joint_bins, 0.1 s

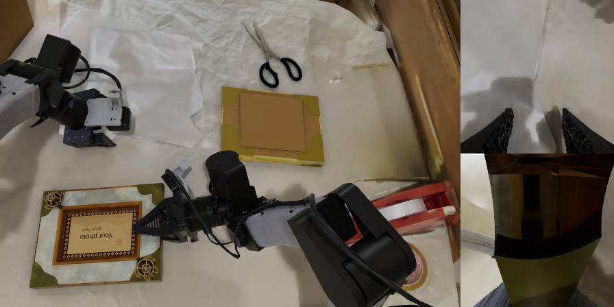R joints 29 110 40 31 -63 57, 246 0 54, -12 95 -30, -2 -30 -95, 18. L joints -18 136 107 -45 32 73, 458 63 24, 5 -57 -82, -99 7 -12, 50. Camera 5 -12 857, 43 -18 -89, -8 -98 16

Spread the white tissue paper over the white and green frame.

128 128 128 128 128 128 0 128 127 128 127 128 128 136
